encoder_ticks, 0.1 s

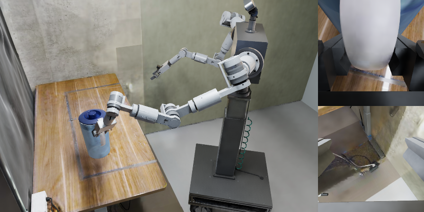R joints 108 -85 -64 -80 12 53 -9, 744 -439 113, 73 1 -68, 1 -100 0, 74. L joints 31 60 -111 -47 -38 91 54, 808 572 287, 44 -44 -79, -71 -70 0, 32. Torso joints 147. Base. Camera 252 1679 1288, 16 -81 -56, -98 -20 0
3277,1080,1315,1132,2189,2654,1941,74,2404,2734,785,1516,1621,3087,2664,32,147,0,0,2048

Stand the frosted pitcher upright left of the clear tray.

3277,1080,1315,1132,2189,2654,1941,74,2404,2707,731,1547,1620,3100,2721,0,147,0,0,2048
